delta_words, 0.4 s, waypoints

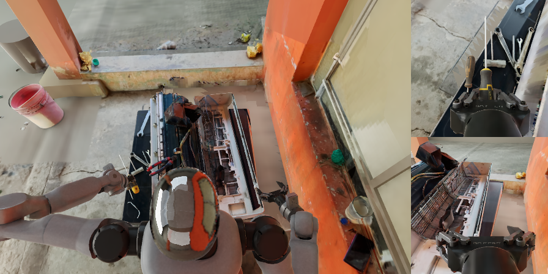R 294 1115 450, -24 58 78, 95 0 30, 102. L -392 1241 511, 2 93 38, 84 -22 50, 31. Camera 1331, 0 84 54, 100 0 0

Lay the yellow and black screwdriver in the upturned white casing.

L right 40 up 122 near 40 tipaway 10 cw 20 tipright 8 close 31
